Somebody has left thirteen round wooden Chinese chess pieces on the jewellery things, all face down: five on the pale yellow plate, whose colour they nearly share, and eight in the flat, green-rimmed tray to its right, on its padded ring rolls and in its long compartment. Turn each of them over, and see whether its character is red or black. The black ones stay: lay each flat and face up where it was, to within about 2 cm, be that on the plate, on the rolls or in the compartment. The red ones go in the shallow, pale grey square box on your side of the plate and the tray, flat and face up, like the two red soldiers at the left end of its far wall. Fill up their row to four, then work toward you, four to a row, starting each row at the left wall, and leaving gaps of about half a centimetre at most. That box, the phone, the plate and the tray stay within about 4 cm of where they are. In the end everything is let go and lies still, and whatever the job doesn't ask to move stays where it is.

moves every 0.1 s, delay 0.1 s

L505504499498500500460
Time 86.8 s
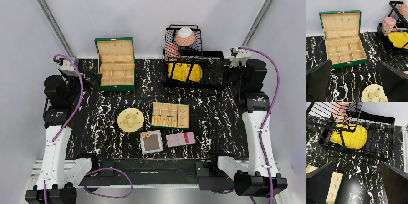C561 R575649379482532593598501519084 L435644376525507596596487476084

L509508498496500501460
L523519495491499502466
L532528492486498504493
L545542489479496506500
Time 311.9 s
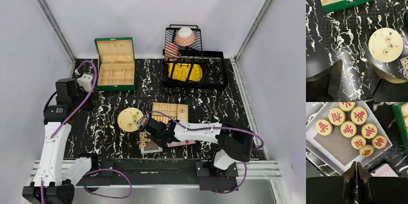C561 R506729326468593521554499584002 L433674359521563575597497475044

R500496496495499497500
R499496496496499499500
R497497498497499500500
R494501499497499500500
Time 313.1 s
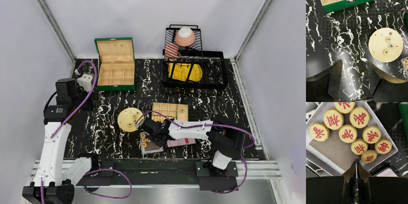C561 R506734326474595517554500584002 L433674359521563575597497475044

R484499507
R485499507
R487499506
R489499505
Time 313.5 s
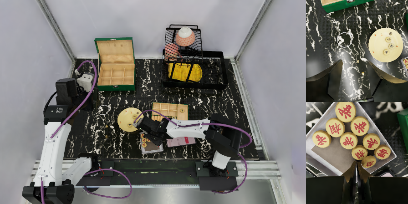C561 R503734328473595517554500584002 L433674359521563575597497475044

R490499504
R492499503
R492499502
R493499502
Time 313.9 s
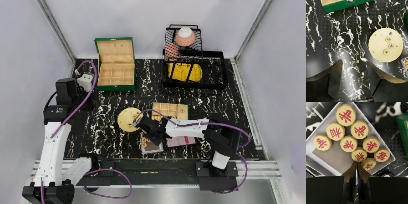C561 R503734328473595517554499584002 L433674359521563575597497475044

R493499502
R494499501
R495499500
R497499499
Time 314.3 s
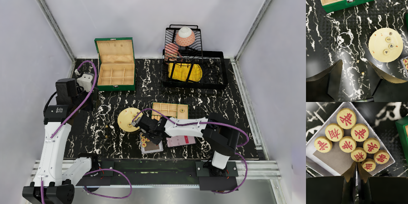C561 R502734329473595517553500585002 L433674359521563575597497475044

hold
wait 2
R500492498
R502484497
R504471495
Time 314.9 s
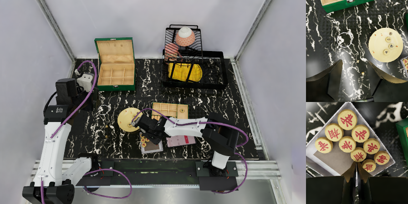C561 R501733329472595516552501585002 L433674359521563575597497475044

R508460493
R512456495501502501500
R515457496502503502500
R527461503504507503500
